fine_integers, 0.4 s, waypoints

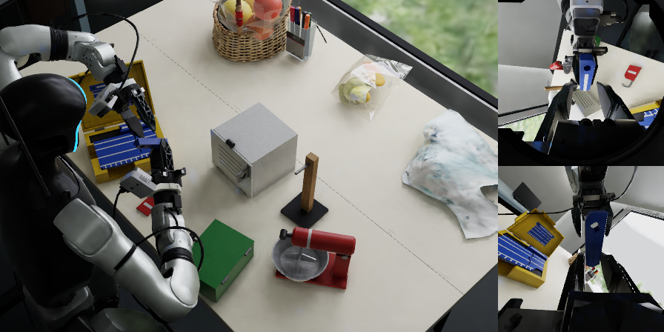R 243 17 188, 47 81 35, 38 -54 75, 21. L 234 47 216, -2 -82 -57, -38 54 -75, 36. Camera -203 -794 1200, 42 49 -76, 77 -64 0
24300,1734,18785,-9659,-14477,-24989,2100,23394,4712,21619,4925,-25767,13325,3638

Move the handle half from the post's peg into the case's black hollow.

24305,1742,18798,-9671,-14475,-25003,977,23263,3659,20690,4915,-25784,13306,3734
